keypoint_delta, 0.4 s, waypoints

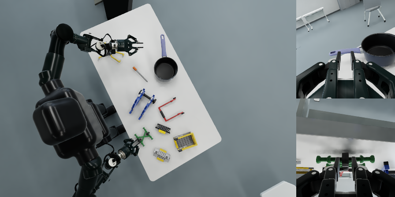R -68 1486 -90, 60 64 48, -62 -1 79, 24. L -41 1294 541, 95 28 13, 5 30 -95, 24. Camera 1512, 0 99 14, 100 0 0

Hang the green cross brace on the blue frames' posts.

R501501500485501520514501483 L499500500501500501501500501
